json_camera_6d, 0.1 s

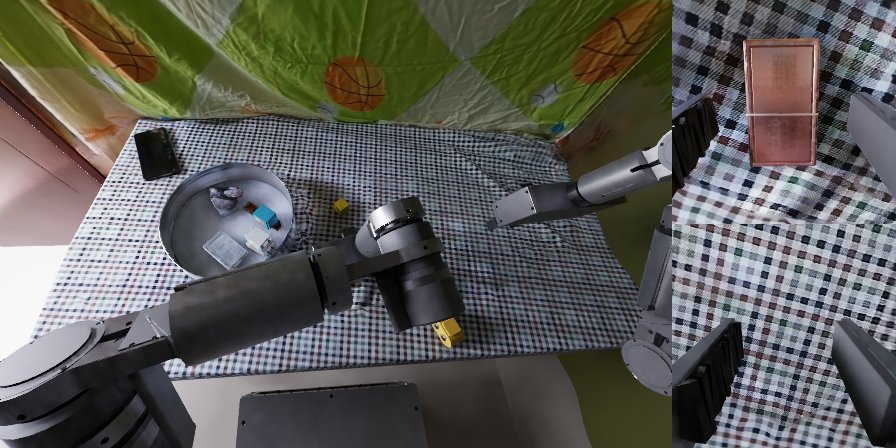R 357 -1 577, -11 27 96, 98 -11 14, 44. L 28 83 572, -12 31 94, 95 -25 21, 66. Camera 580, 7 -46 -88
{"right": {"position": [0.357, -0.001, 0.577], "rotation": [-0.143, -0.957, 0.253, 0.984, -0.109, 0.143], "gripper": 0.044}, "left": {"position": [0.028, 0.083, 0.572], "rotation": [-0.297, -0.918, 0.262, 0.947, -0.248, 0.206], "gripper": 0.066}}

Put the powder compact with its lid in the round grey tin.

{"right": {"position": [0.357, -0.001, 0.576], "rotation": [-0.142, -0.957, 0.254, 0.984, -0.108, 0.144], "gripper": 0.043}, "left": {"position": [0.027, 0.088, 0.579], "rotation": [-0.293, -0.919, 0.262, 0.948, -0.243, 0.207], "gripper": 0.064}}
